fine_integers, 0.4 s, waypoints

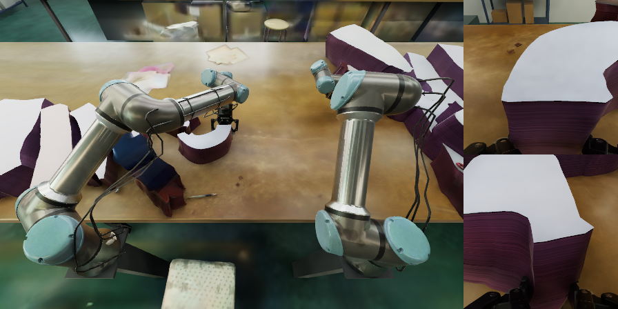R 755 -651 25, -19 -68 -71, -96 28 0, 48. L 521 31 22, -74 2 -67, 3 100 0, 69. Camera -112 -2 762, 58 0 -81, 0 -100 0
75520,-65122,2545,14725,-19606,6071,4773,52095,3122,2198,-319,-23020,-82,6932

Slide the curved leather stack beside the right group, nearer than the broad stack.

75863,-65514,2554,14622,-19658,6017,785,52094,3122,2202,-315,-23016,-88,2908
